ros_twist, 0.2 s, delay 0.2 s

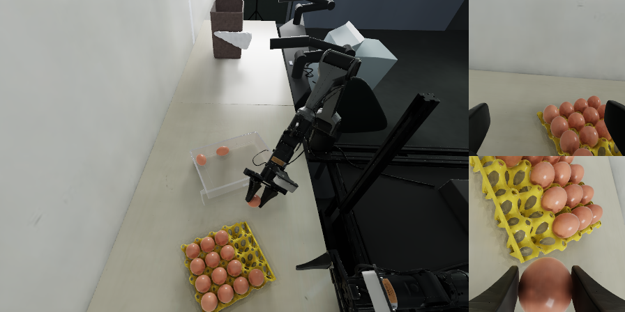R 279 36 119, 47 62 -63, 82 -5 57, 41. L 185 309 224, 99 8 -12, 9 -99 5, 98. Camera 330 399 736, 3 -66 -75, -100 -5 0

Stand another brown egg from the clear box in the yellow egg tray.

right_twist: {linear: {x: 0.005, y: 0.100, z: -0.008}, angular: {x: 0.45, y: 0.12, z: -0.02}}
right_gripper: {position: 0.035}
left_twist: {linear: {x: 0.000, y: 0.000, z: 0.000}, angular: {x: 0.00, y: 0.00, z: 0.00}}
left_gripper: {position: 0.098}
